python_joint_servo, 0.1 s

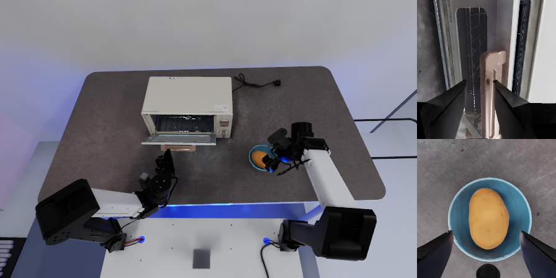R joints -4 72 52 -46 -21 -40, 287 -265 114, 37 32 -87, 64 -77 -1, 69. L joints -53 85 16 55 -50 -100, 294 127 122, 99 -4 -15, 15 -3 99, 28. Camera -108 -38 865, 54 1 -84, 0 -100 -2
right.servo_j([-0.070, 1.258, 0.915, -0.812, -0.363, -0.704])
right.gripper.move(0.069)
left.servo_j([-0.929, 1.477, 0.283, 0.959, -0.871, -1.741])
left.gripper.move(0.028)

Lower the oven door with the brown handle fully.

right.gripper.move(0.070)
left.servo_j([-0.935, 1.283, 0.373, 0.539, -0.863, -1.859])
left.gripper.move(0.019)
